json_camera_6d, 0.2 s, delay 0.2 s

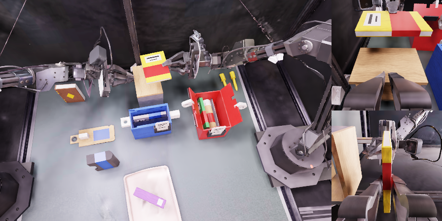R -1 -151 709, -100 7 -2, -1 -42 -91, 11. L -123 -116 744, 90 1 44, 20 88 -44, 3. Camera 732, 0 -44 -90
{"right": {"position": [-0.001, -0.151, 0.709], "rotation": [0.070, 0.903, -0.423, -0.011, -0.424, -0.906], "gripper": 0.011}, "left": {"position": [-0.123, -0.116, 0.744], "rotation": [0.390, -0.482, -0.785, 0.205, 0.876, -0.436], "gripper": 0.003}}

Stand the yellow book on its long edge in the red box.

{"right": {"position": [0.023, -0.148, 0.679], "rotation": [0.064, 0.914, -0.402, -0.208, -0.382, -0.901], "gripper": 0.000}, "left": {"position": [-0.175, -0.117, 0.722], "rotation": [0.389, -0.471, -0.792, 0.196, 0.882, -0.429], "gripper": 0.042}}
